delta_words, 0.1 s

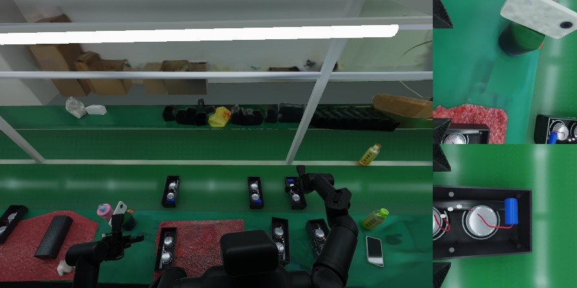R 498 1194 680, 2 94 33, 100 -1 -3, 108. L -469 1071 347, -6 91 42, 99 0 14, 108. Camera 1246, -2 73 69, 100 3 0

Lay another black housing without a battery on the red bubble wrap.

R left 20 up 37 near 34 tipnear 1 cw 1 tipleft 1 open 1 L right 0 tipaway 0
